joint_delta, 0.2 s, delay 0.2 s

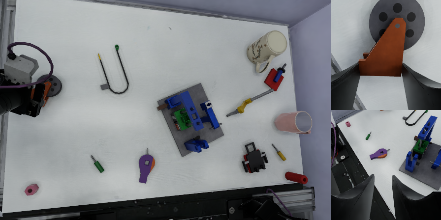R joints 37 24 59 -48 -21 4, 93 -156 319, 50 84 -22, 83 -54 -15, 26. L joints 26 115 83 -36 22 42, 411 459 38, 48 -19 -86, -36 -93 1, 60. Camera 297 199 700, 12 -23 -97, -2 -97 23

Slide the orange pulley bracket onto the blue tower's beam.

R511518502515518515527 L500494513481500500459
